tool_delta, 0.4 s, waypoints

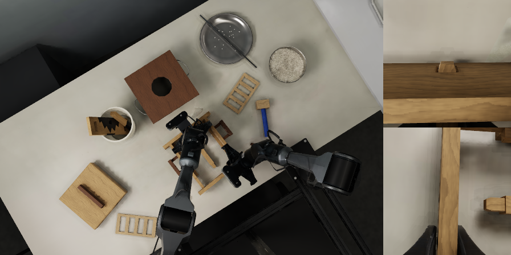R 139 1289 -24, -38 88 -27, -62 -3 78, 13. L 5 1310 96, -3 100 8, 79 -3 61, 16. Camera 1331, 0 100 10, 100 0 0

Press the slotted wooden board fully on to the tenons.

R499512501497500498499 L500500500500500500485
